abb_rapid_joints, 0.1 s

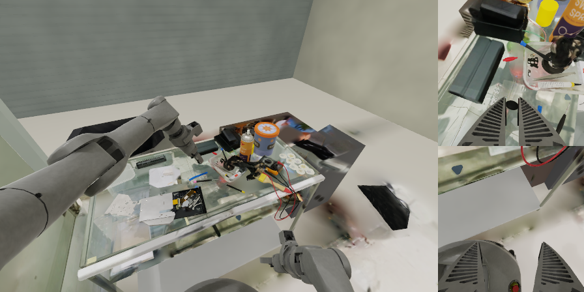R joints -75 0 0 -113 0 -69 0, 331 -226 -191, 33 0 -95, 0 -100 0, 119. L joints -6 18 48 -53 -4 57 -48, 699 121 42, 28 -29 -91, -72 -70 0, 23. Base. Camera 52 24 655, 78 0 -63, 0 -100 1
T_ROB_R: MoveAbsJ [-74.6,0.4,-0.3,-112.6,-0.2,-68.9,-0.2], vmax, fine, tool0;
T_ROB_R: g_MoveTo 119.2;
T_ROB_L: MoveAbsJ [-6.2,18.2,48.2,-52.8,-4.3,57.3,-48.5], vmax, fine, tool0;
T_ROB_L: g_MoveTo 23.5;
Set_base [0.0,0.0,0.0];

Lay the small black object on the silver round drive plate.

T_ROB_L: MoveAbsJ [-6.0,18.8,48.2,-53.6,-4.3,57.3,-49.0], vmax, fine, tool0;
T_ROB_L: g_MoveTo 10.9;
